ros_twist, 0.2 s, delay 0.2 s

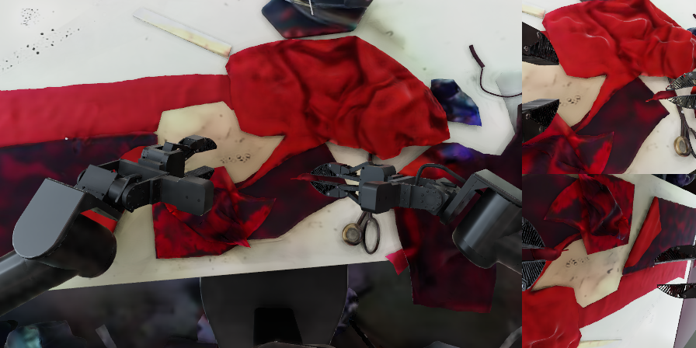R 325 -64 158, 17 75 -64, 97 -3 23, 12. L 357 160 214, 28 -46 -84, -92 12 -37, 40. Camera 261 57 1010, 8 0 -100, 0 -100 0

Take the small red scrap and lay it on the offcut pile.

right_twist: {linear: {x: -0.084, y: -0.255, z: -0.024}, angular: {x: -0.04, y: 0.22, z: -0.06}}
right_gripper: {position: 0.000}
left_twist: {linear: {x: -0.003, y: -0.019, z: 0.005}, angular: {x: 0.07, y: -0.04, z: 0.00}}
left_gripper: {position: 0.041}
